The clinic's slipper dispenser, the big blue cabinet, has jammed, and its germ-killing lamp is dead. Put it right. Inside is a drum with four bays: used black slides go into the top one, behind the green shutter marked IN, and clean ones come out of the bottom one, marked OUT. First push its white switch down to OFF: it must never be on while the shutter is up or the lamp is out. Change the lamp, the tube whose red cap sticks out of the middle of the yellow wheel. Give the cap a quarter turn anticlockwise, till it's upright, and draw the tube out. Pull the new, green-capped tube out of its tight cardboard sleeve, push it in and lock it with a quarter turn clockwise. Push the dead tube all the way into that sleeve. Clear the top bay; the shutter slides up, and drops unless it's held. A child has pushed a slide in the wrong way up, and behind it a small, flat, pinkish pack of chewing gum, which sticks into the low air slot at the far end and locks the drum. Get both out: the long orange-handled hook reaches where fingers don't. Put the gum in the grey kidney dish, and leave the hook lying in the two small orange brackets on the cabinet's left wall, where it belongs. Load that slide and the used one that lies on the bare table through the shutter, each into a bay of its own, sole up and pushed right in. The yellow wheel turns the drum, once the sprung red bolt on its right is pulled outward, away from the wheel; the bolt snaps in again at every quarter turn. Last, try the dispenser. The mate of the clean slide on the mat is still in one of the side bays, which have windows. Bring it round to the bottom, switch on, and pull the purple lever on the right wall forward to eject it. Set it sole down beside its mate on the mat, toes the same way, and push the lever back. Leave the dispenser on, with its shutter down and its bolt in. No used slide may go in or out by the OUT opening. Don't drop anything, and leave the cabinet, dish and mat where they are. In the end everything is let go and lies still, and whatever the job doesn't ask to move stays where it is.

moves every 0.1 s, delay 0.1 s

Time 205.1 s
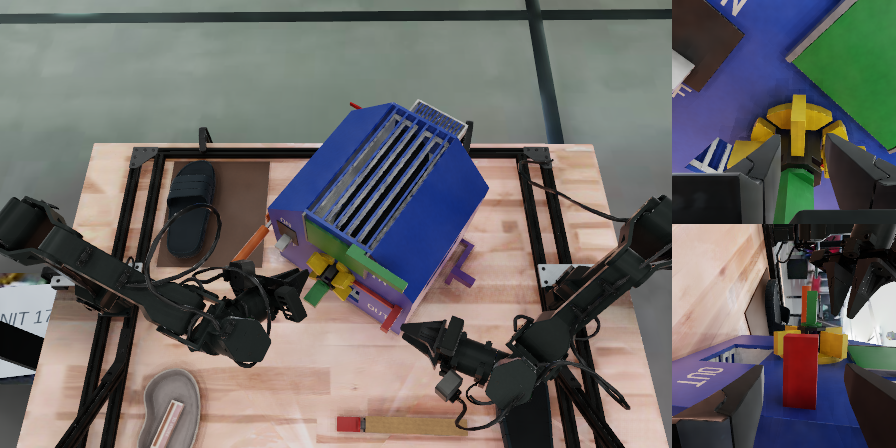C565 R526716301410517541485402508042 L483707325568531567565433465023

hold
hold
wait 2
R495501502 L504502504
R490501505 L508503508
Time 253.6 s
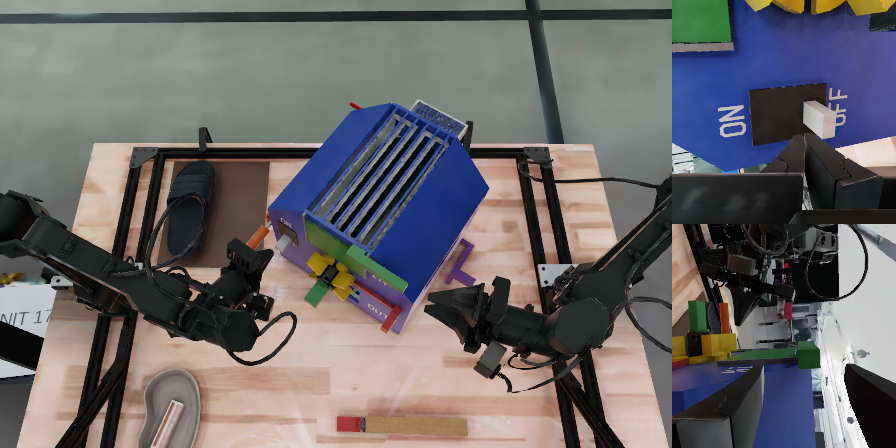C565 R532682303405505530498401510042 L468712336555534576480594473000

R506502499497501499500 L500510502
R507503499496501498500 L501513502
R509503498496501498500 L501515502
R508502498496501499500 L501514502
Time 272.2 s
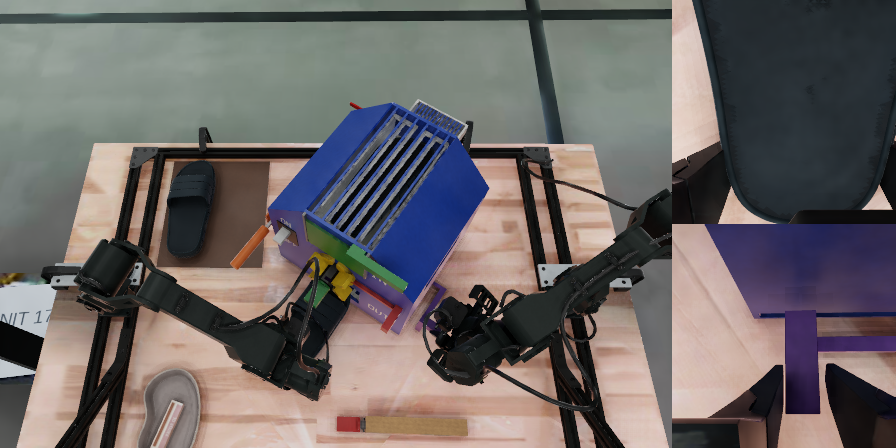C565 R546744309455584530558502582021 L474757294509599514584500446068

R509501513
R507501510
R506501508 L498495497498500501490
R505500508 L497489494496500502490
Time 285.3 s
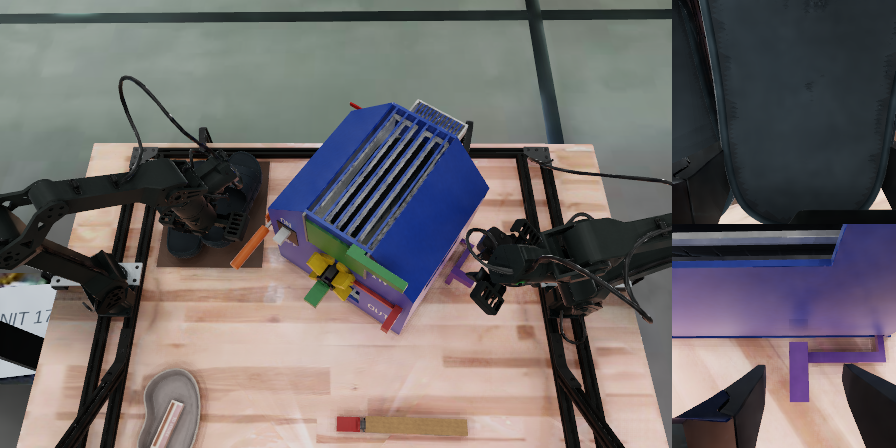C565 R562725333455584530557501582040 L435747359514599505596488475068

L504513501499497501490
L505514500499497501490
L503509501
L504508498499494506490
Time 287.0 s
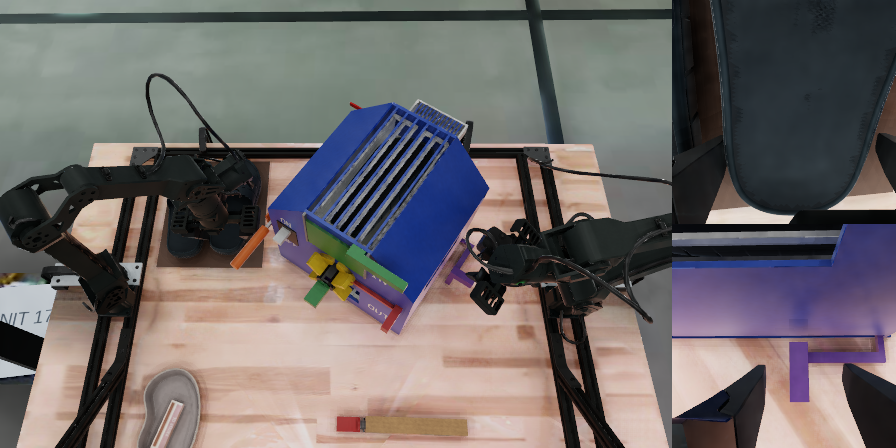C565 R562725333455584530557501582040 L436747360509600498600490497078

L480462492
L482464490499500499500
L481464490
L489478494
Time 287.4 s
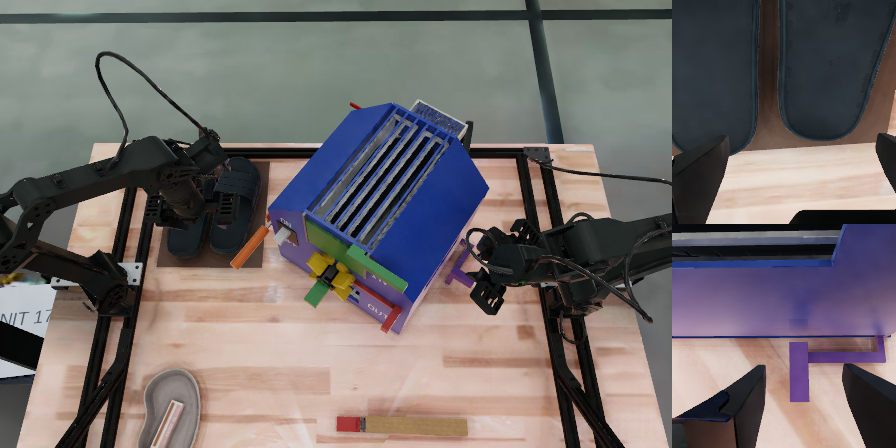C565 R562725333455584530557501582040 L428732357510599497599490497078

L497493498
hold
hold
hold
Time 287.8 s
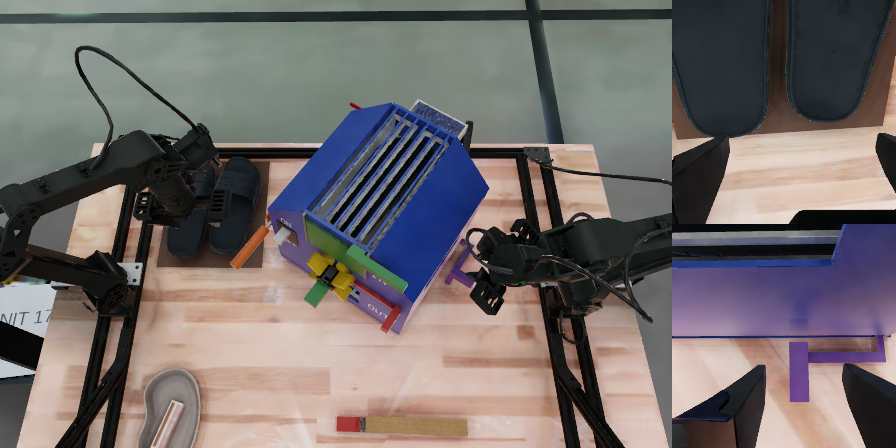C565 R562725333455584530557501582040 L428730357511599497599489497078

hold
hold
hold
hold
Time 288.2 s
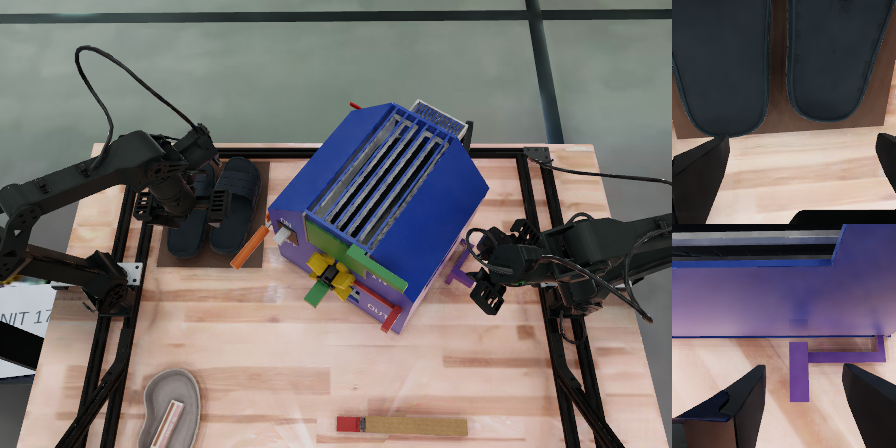C565 R562725333455584530557501582040 L428730357510599497599490497078

hold
hold
hold
hold
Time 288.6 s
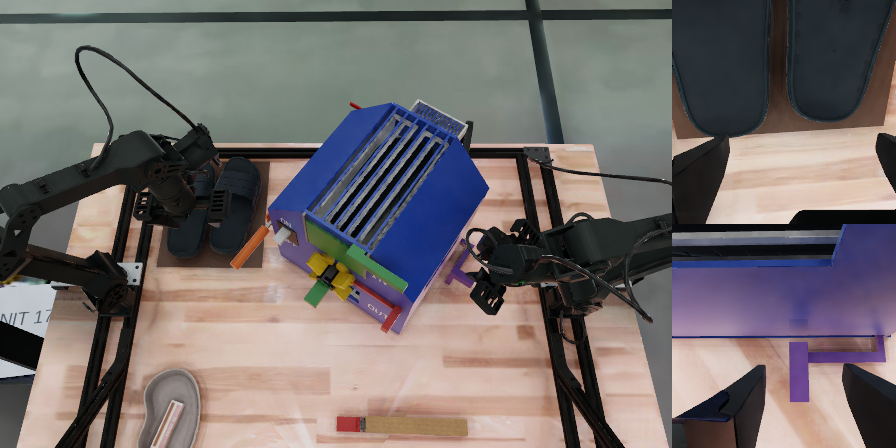C565 R562725333455584530557501582040 L428730357510599497599490497078

hold
hold
hold
hold
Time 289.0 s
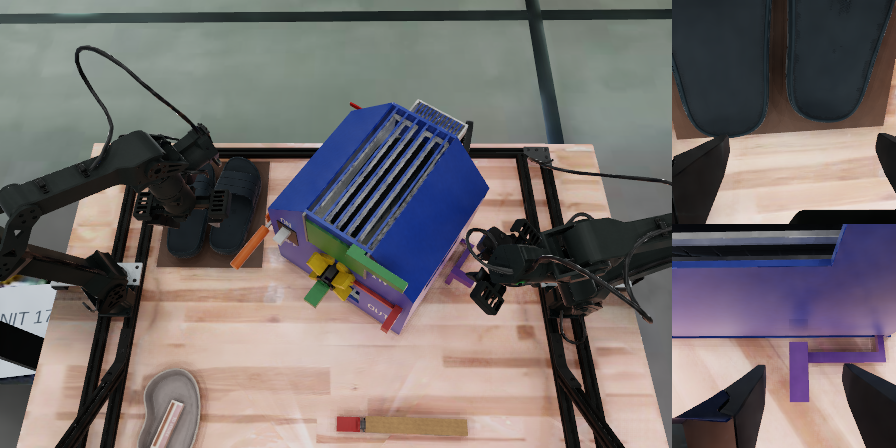C565 R562725333455584530557501582040 L428730357510599497599490497078

done
